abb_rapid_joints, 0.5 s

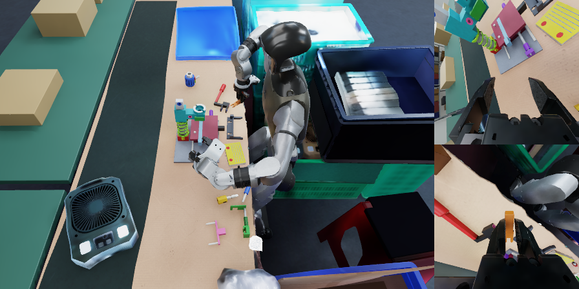R joints -10 -88 18 -41 -68 -73 34, 107 -215 45, 0 0 -100, -59 80 0, 13. L joints -52 76 -48 23 -21 -46 -63, 290 158 129, 18 -70 -69, -73 37 -57, 58. Camera 260 737 948, -3 -61 -79, -100 5 0
T_ROB_R: MoveAbsJ [-9.7,-88.0,18.1,-41.4,-68.0,-72.8,34.1], vmax, fine, tool0;
T_ROB_R: g_MoveTo 13.2;
T_ROB_L: MoveAbsJ [-51.8,75.5,-47.5,23.3,-21.3,-46.2,-63.0], vmax, fine, tool0;
T_ROB_L: g_MoveTo 57.8;

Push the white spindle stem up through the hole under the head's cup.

T_ROB_R: g_MoveTo 0.0;
T_ROB_L: MoveAbsJ [-48.4,81.4,-46.9,16.3,-8.8,-48.1,-55.2], vmax, fine, tool0;
T_ROB_L: g_MoveTo 52.7;
